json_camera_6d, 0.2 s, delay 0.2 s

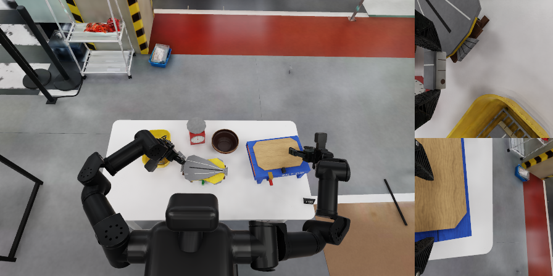R 487 52 1363, -22 -24 94, 98 -6 21, 82. L -152 105 1383, 29 23 93, -67 -65 37, 58. Camera 1374, 2 -49 -87
{"right": {"position": [0.487, 0.052, 1.363], "rotation": [-0.001, -0.968, -0.249, 0.975, -0.056, 0.213], "gripper": 0.082}, "left": {"position": [-0.152, 0.105, 1.383], "rotation": [-0.685, 0.728, 0.031, -0.670, -0.646, 0.365], "gripper": 0.058}}

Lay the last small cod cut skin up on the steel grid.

{"right": {"position": [0.487, 0.052, 1.363], "rotation": [-0.002, -0.968, -0.250, 0.975, -0.057, 0.213], "gripper": 0.082}, "left": {"position": [-0.195, 0.094, 1.397], "rotation": [-0.561, 0.827, -0.038, -0.800, -0.529, 0.284], "gripper": 0.042}}
